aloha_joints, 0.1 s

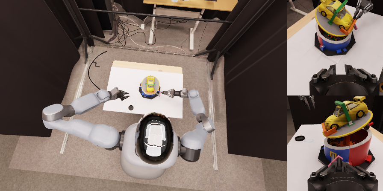R joints -30 58 -12 46 24 23 -68, 489 -113 67, 11 90 -42, 99 -13 0, 13. L joints -17 -13 86 -110 -57 12 15, 398 203 161, 34 -54 -77, -85 -53 0, 24. Camera -1 42 1400, 31 2 -95, 10 -99 1
[-0.289, -0.221, 1.505, -1.911, -0.989, 0.216, 0.255, 0.23, -0.529, 1.021, -0.216, 0.801, 0.414, 0.405, -1.178, 0.13]

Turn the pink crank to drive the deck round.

[-0.289, -0.221, 1.505, -1.911, -0.989, 0.216, 0.255, 0.24, -0.525, 1.023, -0.218, 0.791, 0.413, 0.408, -1.182, 0.10]
